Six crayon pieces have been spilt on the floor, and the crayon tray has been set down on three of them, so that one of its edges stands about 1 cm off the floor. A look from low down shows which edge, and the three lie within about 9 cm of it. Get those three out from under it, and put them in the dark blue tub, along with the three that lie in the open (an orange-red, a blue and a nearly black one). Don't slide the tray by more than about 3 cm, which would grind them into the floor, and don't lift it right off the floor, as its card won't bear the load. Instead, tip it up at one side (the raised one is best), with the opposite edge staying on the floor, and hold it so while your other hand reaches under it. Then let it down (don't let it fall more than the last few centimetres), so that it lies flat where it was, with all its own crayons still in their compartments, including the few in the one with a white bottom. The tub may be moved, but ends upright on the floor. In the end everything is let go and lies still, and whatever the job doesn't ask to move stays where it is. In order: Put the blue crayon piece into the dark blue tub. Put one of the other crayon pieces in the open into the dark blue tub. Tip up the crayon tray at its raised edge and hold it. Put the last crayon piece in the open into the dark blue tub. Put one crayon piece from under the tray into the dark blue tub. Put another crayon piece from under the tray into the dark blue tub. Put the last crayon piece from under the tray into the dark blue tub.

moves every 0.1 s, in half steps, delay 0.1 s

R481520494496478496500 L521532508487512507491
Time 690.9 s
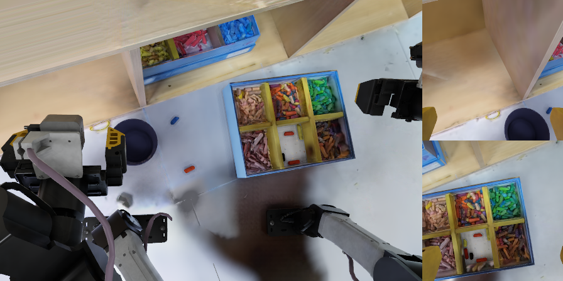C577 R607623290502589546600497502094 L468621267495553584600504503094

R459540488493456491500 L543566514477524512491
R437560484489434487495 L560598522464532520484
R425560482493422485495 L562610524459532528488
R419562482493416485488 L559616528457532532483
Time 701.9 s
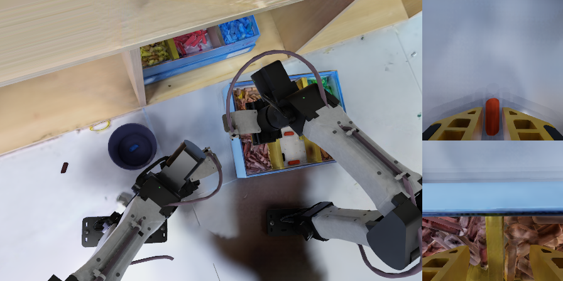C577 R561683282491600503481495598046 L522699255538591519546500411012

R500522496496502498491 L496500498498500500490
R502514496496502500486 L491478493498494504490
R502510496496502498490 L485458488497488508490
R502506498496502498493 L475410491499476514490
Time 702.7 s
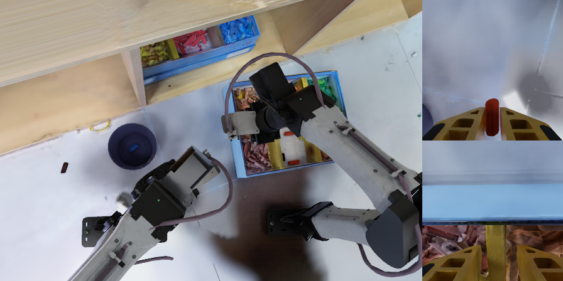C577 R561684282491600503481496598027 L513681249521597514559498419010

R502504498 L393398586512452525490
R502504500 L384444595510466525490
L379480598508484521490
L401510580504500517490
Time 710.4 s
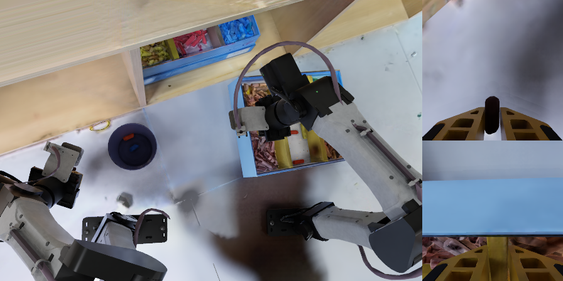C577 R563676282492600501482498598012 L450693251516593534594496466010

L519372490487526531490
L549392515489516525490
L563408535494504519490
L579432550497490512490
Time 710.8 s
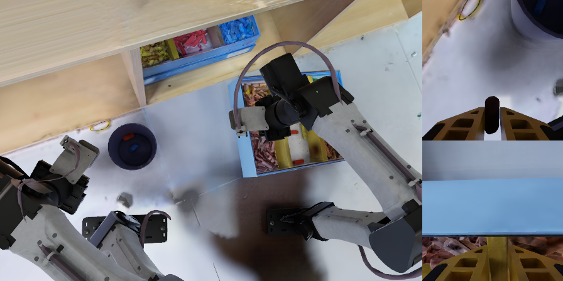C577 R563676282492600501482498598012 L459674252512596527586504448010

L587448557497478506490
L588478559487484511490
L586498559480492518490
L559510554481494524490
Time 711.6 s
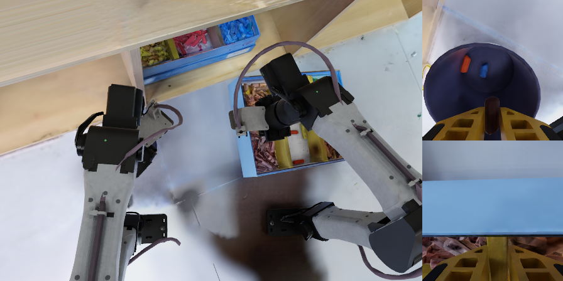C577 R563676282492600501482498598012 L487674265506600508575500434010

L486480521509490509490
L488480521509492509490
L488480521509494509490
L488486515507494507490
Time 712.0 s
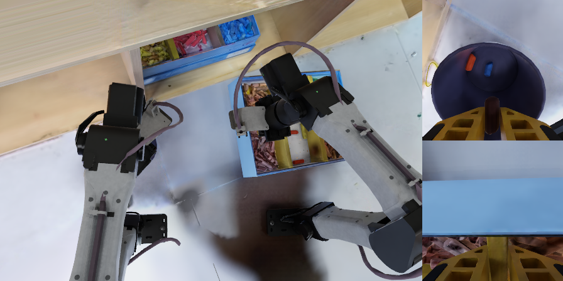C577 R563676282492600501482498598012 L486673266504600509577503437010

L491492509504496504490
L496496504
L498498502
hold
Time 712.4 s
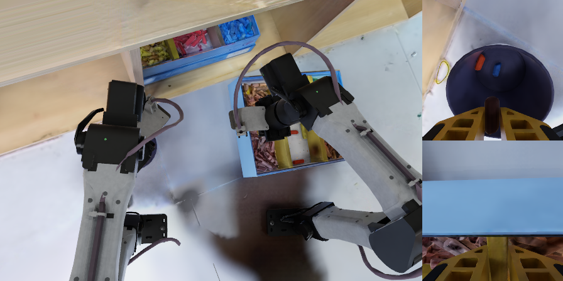C577 R563676282492600501482498598012 L485671268501599512578507438010

hold
hold
R502494500500498500506 L502528500500500500506
R506486501 L502556500
R508474503 L499592490
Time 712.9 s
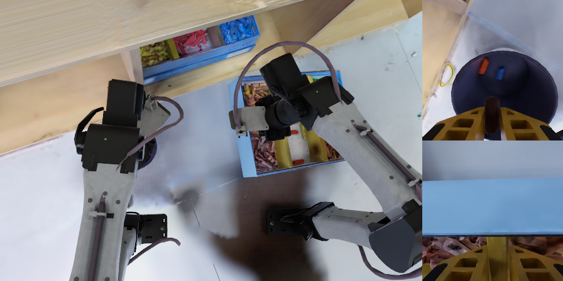C577 R563676282492600501482498598012 L485672270501599516579509439010

R512466503502498502500 L498612476488500501500
R516458504502498504500 L499596474488502501500
R518452504 L499572472488502501500
R521450506501498508500 L500546476492500499514
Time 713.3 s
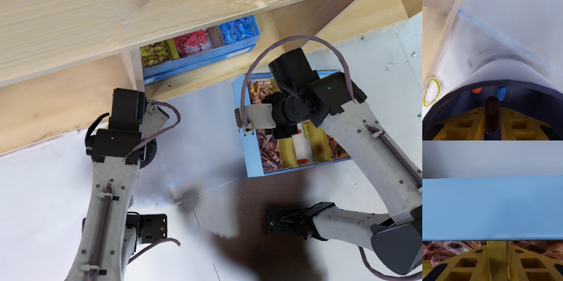C577 R566670282491600500482498598012 L485686271501599515579509439010

R521450506501498510500 L500534478492500499508
R523450506499498514500 L500524478492500499500
R525448507498498516500 L500516480492500499500
R527450507498498520500 L500500480492500499500
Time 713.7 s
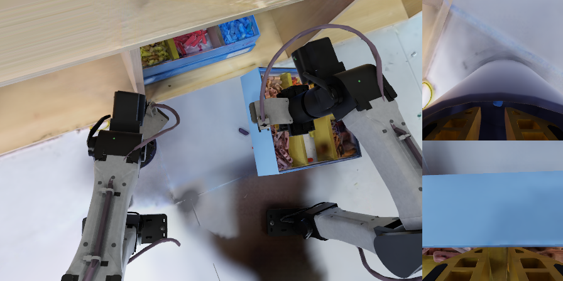C577 R570661283485599499483498598012 L485689271501599515579509439019

R528452505498498522500 L500484480494500499500
R526456505498498524500 L506444481496506498500
R523460506498498524500 L515404491503512494500
R521468506496498524500 L540392502509522487500
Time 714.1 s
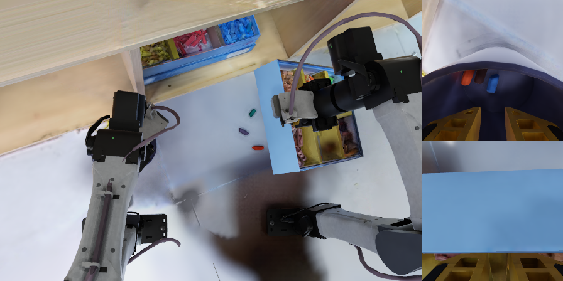C577 R576653284476597498483497599012 L485684267500600510579506438019

R518474506495496526500 L564400506510534481500
R511484507494496523500 L592436503505550472510
R507490509494498521500 L610460503506562464510
R497500512494500518500 L629488501502572460512
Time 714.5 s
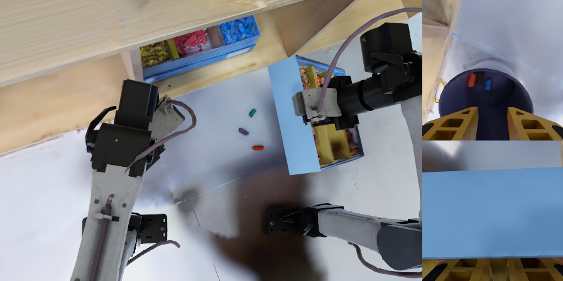C577 R582647284468595498482496598012 L494669270510598515568504426025

R491506511495500514500 L641502500500576460508
R487510509493500511500 L650502505500566462508
R487512509493500511500 L652498503499556468505
R487512509493500511500 L651494501498534476500
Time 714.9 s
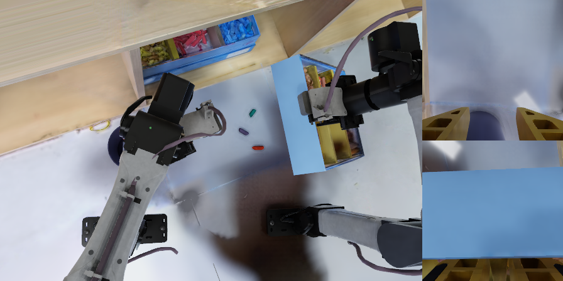C577 R583647284466594498482496598012 L516670273530595509538497407038

R487512507493500511500 L647494501496518483500
R487512507493502509500 L617494498493504491500
R487510507493502509500 L589496499490496495500
R489510507495502508500 L546498499492494497500
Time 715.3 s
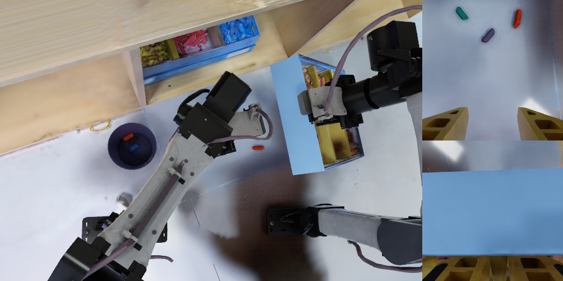C577 R582647284464593496481497598012 L539669274538592505524496403040

R493508505497502506500 L522498502496494498500
R498504502 L506500499
R500504500 L506500499
R500504500 L504500498
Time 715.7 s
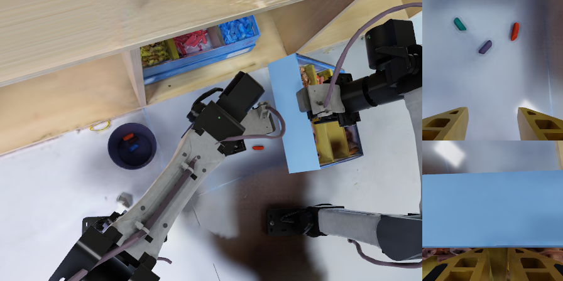C577 R581647285461592495482498598012 L542669275538592505527494404040

R500504498 L504500498
R500504498 L504500498
R502504498 L504500498
R502504496
R502504496
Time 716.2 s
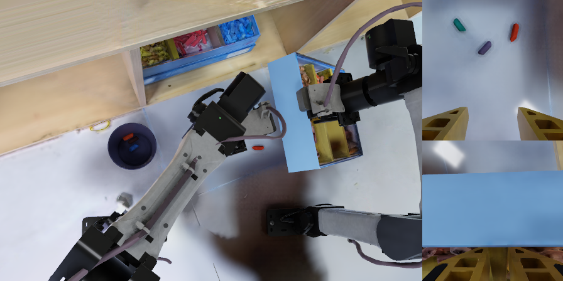C577 R581647285461592495482497598012 L543669275538592505527494404040

R502504496
R502504496
R502504496
R498500498500500500490 L505520507505518492500
R496496500 L513542513512534483500
R496496500 L511570509514550479500
R498496500 L500594500514560483500
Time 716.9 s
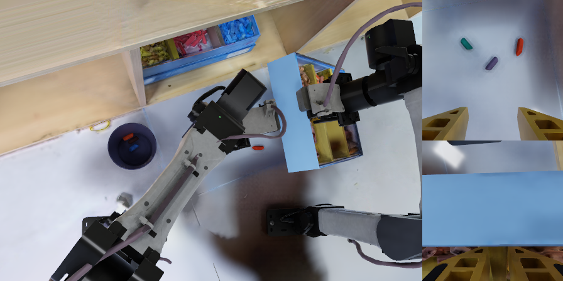C577 R581647285461592495483497598012 L547670279546588508518500402040

R498496500 L510596505514564483500
R498496500 L523592508514566481500
R498496500 L526580497507548487500
R496496500 L522568484501530492500
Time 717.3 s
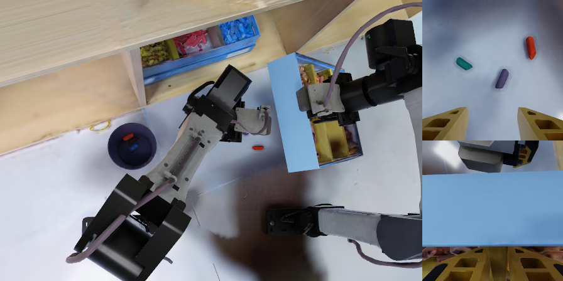C577 R581647285461592495483497598012 L553684284556583502490509401040

R498496500 L508542477498516496500
L496528476494508499500
L491520473494506501500
L490518475494506501500
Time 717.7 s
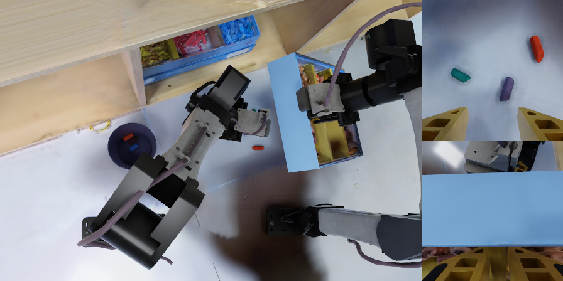C577 R581647285461592495483497598012 L555689285559581501484512402040

L490518475494506501500
L490518477494506501500
L494514481496504502500
L497508490
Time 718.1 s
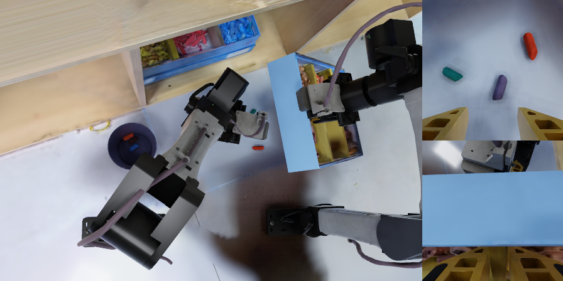C577 R581647285461592495483497598012 L555690283558581498483511402040

L499504494
hold
hold
hold
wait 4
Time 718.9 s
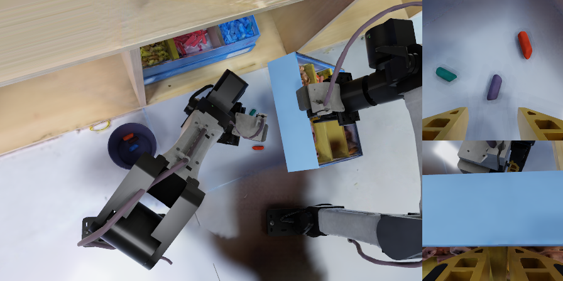C577 R581647286460592496483497599012 L554691282558581497482510402040

R500500500 L508518499
R502502500 L518534498
L522544496498500500500
L520544498
L514532501498498502500
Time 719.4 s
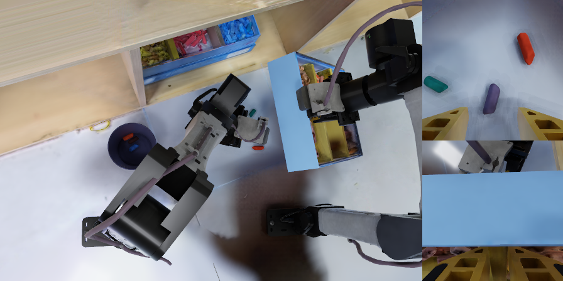C577 R581647286460592496483497599012 L558696281559581496479511403040

L512524501
L508516505
L504522502
L500524502498496504460
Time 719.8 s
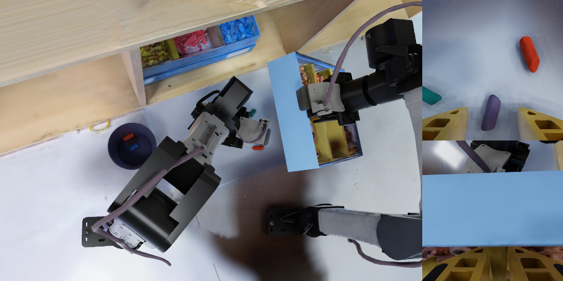C577 R581647286460592496483497599012 L560698281560580496479511403040

L496524502497496506460
L492516503499496508485
L490508503499494508490
L474498499501492512490
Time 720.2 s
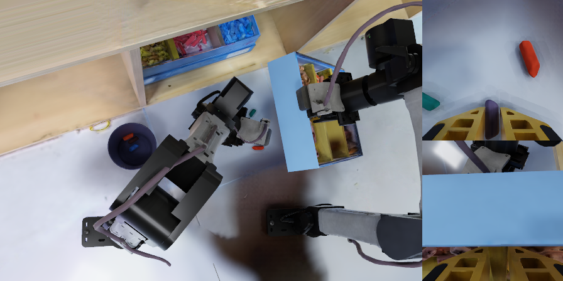C577 R581647286460592496483497599012 L561699281561579495478511403010

L458486496500490518490
L425460490505486529490
L400434492511482533490
L390410499519482534490
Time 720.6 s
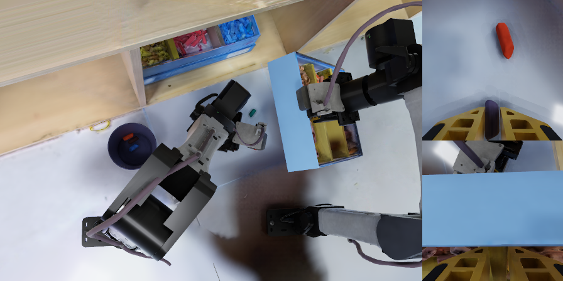C577 R581647286460592496483497599012 L553697275552585491479502402010

L384402510525480533490
L376410512524480537490
L372414513524480539490
L369414521526482541490
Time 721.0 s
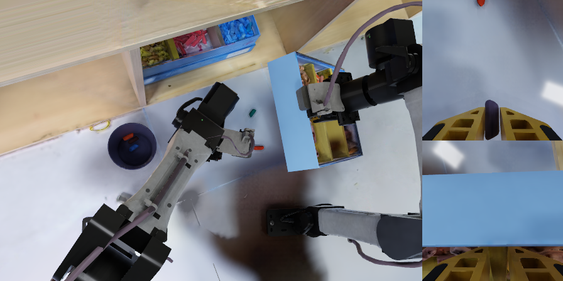C577 R581647286460592496483497599012 L534684270535594496487501401010

L370408529528482539490
L364416530530482541490
L356428528530482545490
L351456523524488537490
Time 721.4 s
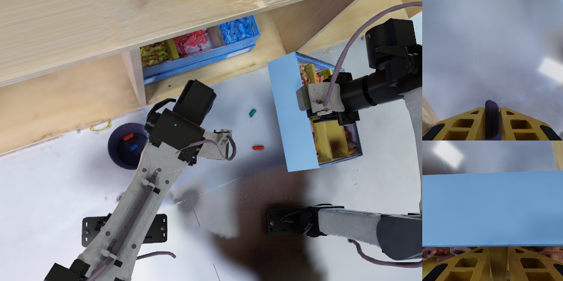C577 R581647286460592496483497599012 L513673268514599503495503400010

L347476519521494526490
L372494509516500518490
L398512494509508515490
L440508494505510511490
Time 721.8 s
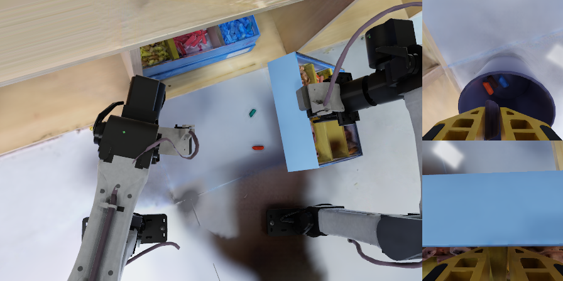C577 R581647286460592496483497599012 L492671270503599511502511401010

L466500499505508509490
L481492506507504507490
L483490506508500505490
L485490507508498505490
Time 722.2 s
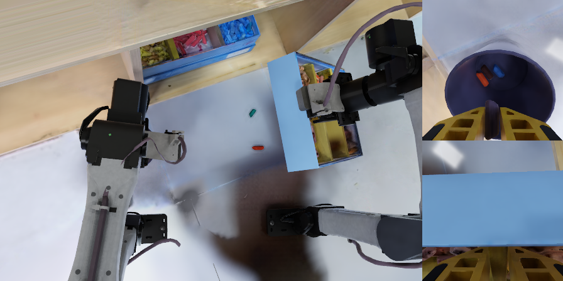C577 R581647286460592496483497599012 L488672269502600509497509400010

L485490507508496505490
L487492505506498505490
L490496503
L494498503
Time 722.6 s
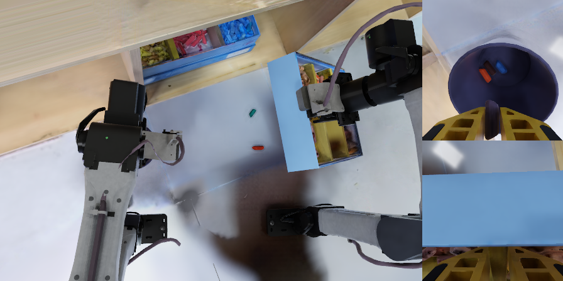C577 R581647286460592496483497599012 L487671269501599512498512401010

hold
hold
hold
hold
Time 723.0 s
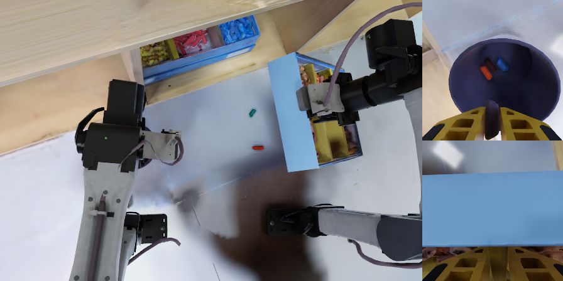C577 R581647286460592496483497599012 L486671269500599512498512401010

L500526502
L499554506
L500586496
L501600490492500501490
L500586484490500501490
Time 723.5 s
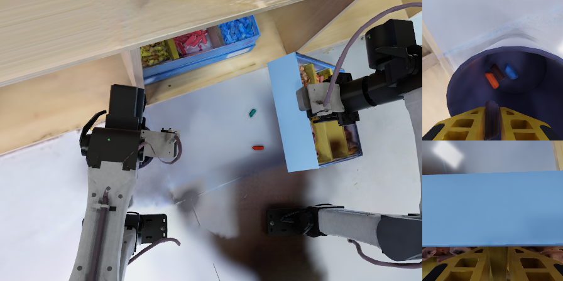C577 R581647286460592496483497599012 L486680272500599517498517401010

L502564484490500501490
L501538488492500499514
L503526490494500499508
L503516490494500499505
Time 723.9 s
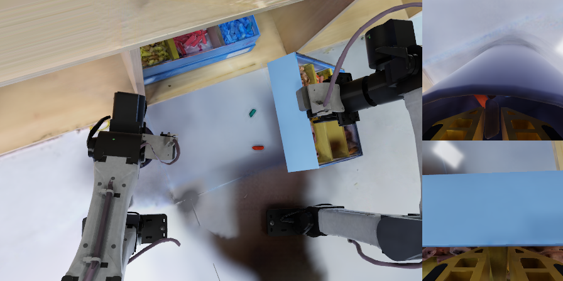C577 R581647286461592496483497598012 L486689271500599515498515401016

L503510492
L503492492
L503476492
L513434493496500498500
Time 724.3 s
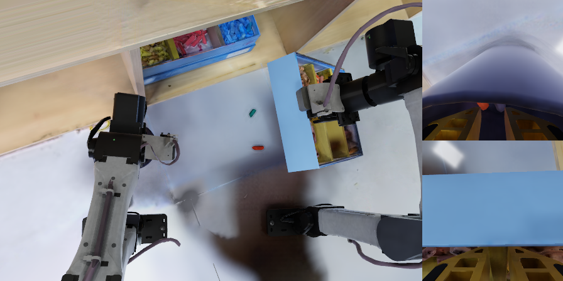C577 R581647285461592496483497598012 L486689270500599513498513401018

L524394502503498494500
L557384512506498481500
L587398511505496468500
L626442503497494445509
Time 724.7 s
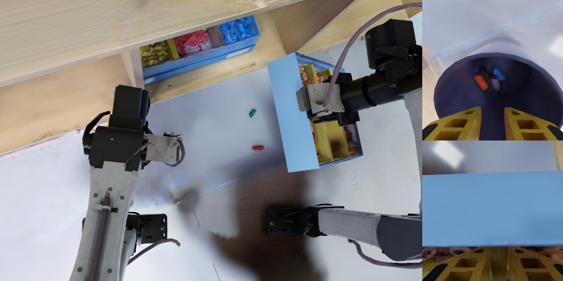C577 R581648285461592496483497598012 L489675269502599512497512401018

L651474497493490427509
L668504491486490418510
R498498504 L675522484480490418506
R498498504 L674536467470492419509
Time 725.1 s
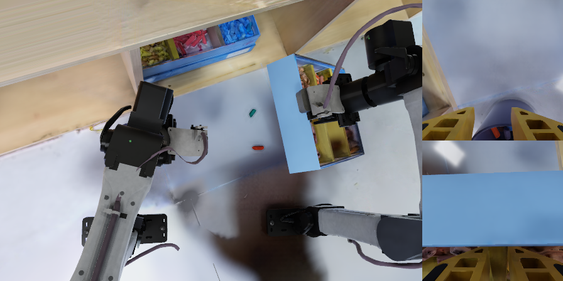C577 R581648285461592495481497598012 L510672273532593517503517402030

R496498504 L669540463466492420506
R498498504 L661546458462494438505
R498498504 L655552455460496454500
R498498504 L647562463460494474500
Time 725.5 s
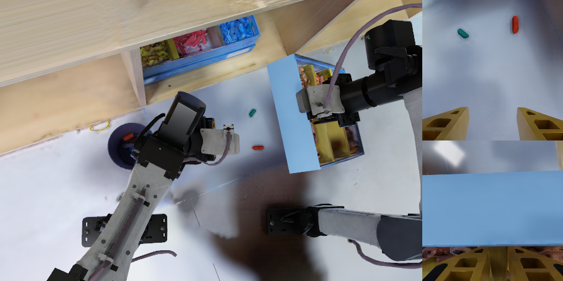C577 R581648285461592495481497598012 L538677274565574517508516402039

R498498504 L634572469463492488500
R498498504 L603574476468492499500
R498498504 L577566490478490504500
R498498502 L548532501488490501500
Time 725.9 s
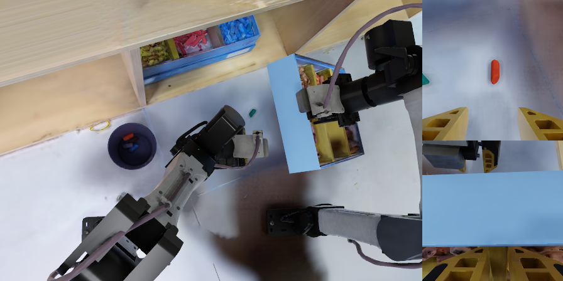C577 R581648285461592495481497598012 L558689270571570507508503400040

L530510503492492499500
L518498502494496499500
L516498500
L516498498
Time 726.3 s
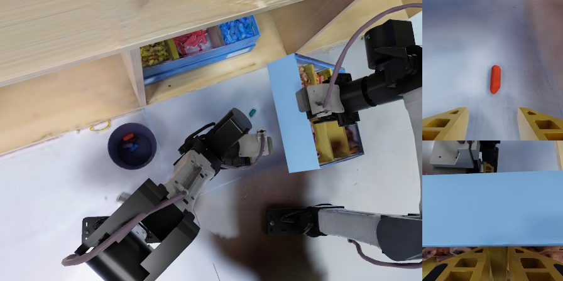C577 R581648285461592496482497598012 L561692270570571508512500401040

L516500498
L512500497
L506500497
L502500496
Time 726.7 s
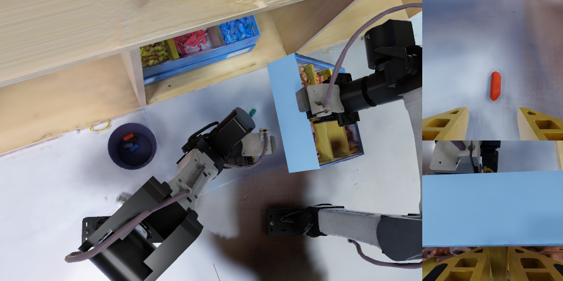C577 R581648285461592496482497598012 L563692270570571508512499401040

hold
hold
hold
hold
